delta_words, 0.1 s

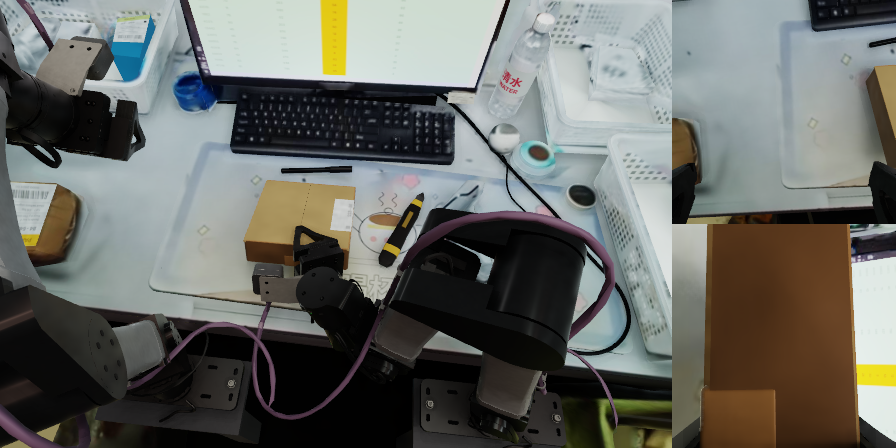R -44 635 325, -39 31 87, 3 -94 35, 46. L -288 437 376, 8 88 47, 99 0 -16, 90. Camera 709, 2 87 50, 100 -2 0

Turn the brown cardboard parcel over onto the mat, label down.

R right 5 near 1 tipaway 2 tipright 1 open 11
